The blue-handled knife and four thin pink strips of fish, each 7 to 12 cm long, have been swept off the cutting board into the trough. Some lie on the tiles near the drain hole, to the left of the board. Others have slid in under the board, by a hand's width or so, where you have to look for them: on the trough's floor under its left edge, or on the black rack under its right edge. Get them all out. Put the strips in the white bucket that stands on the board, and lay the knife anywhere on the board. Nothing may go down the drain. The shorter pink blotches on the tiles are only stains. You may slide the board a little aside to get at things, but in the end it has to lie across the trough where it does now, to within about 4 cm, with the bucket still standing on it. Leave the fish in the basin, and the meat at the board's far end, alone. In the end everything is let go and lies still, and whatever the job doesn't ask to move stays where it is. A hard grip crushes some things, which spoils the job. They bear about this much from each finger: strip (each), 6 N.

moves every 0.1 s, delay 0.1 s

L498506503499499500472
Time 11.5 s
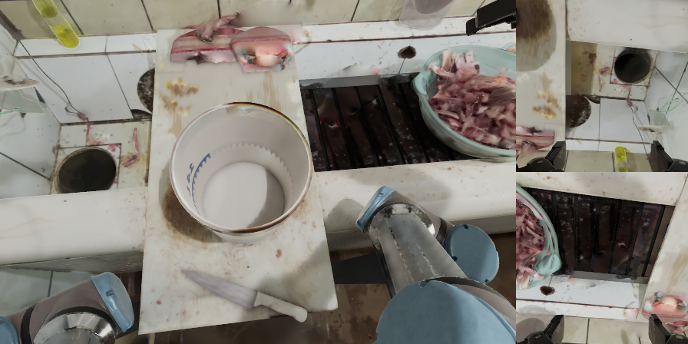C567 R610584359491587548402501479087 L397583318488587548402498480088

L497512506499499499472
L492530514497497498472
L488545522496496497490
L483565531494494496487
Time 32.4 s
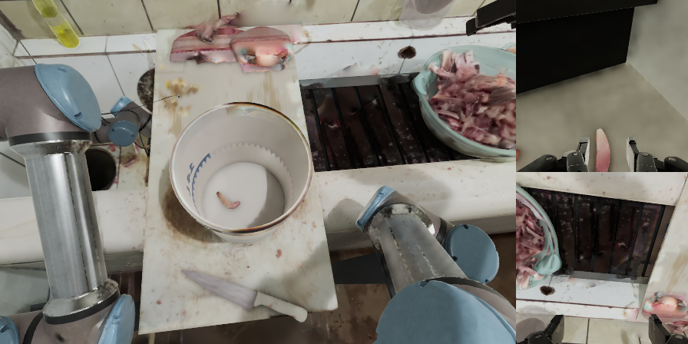C567 R610584359491587548402501479087 L451748367567569474464500407043

L502499501
hold
hold
hold
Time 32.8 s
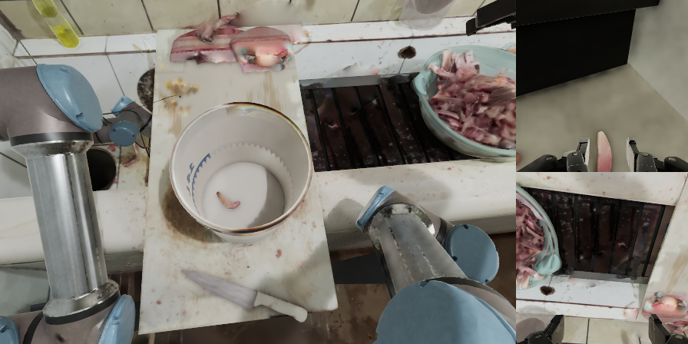C567 R610584359491587548402501479087 L452748367568569474465500406043

hold
L502505500501499500500
L504510500501499499500
L507516499502498498500
L510521497501498498500
L511523496
L512524495
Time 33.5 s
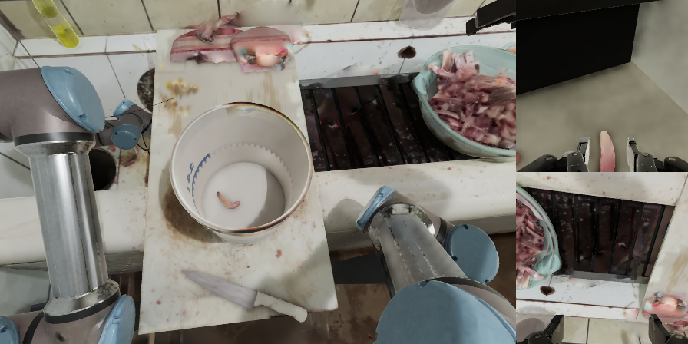C567 R610584359491587548402501479087 L453751367569568476466502406043

L511521496
L510519497
L507513498
L504509498
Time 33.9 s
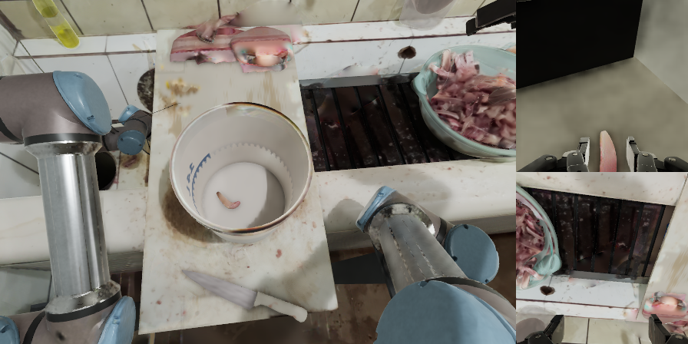C567 R610584359491587548402501479087 L456756367569568477467502406043

L502505499500500500474
L501504499500500500474
L500503499500500500474
L500502500
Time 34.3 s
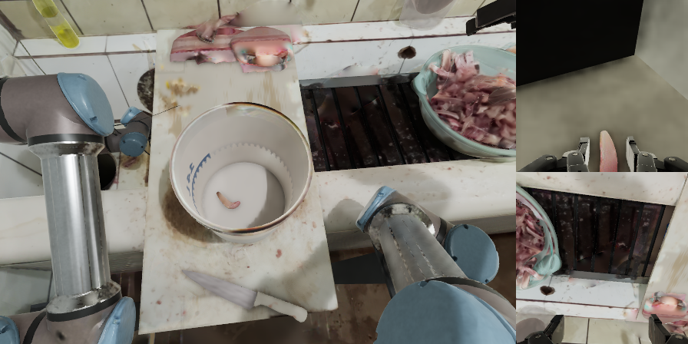C567 R610584359491587548402501479087 L456758366569568477467502406027

L500501500501500500489
hold
L500496500
L499492499
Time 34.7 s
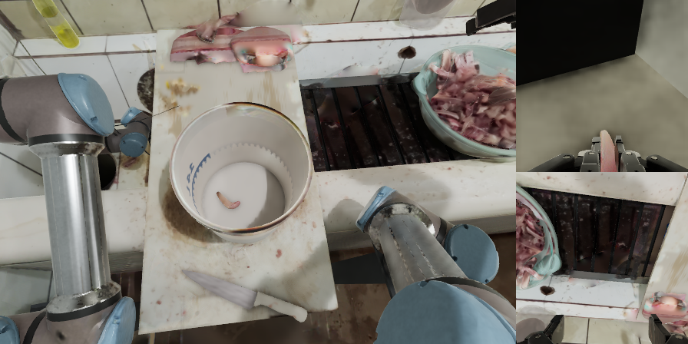C567 R610584359491587548402501479087 L456758367569568477467502406017

L491484502
L483477505
L475474509
L470474510
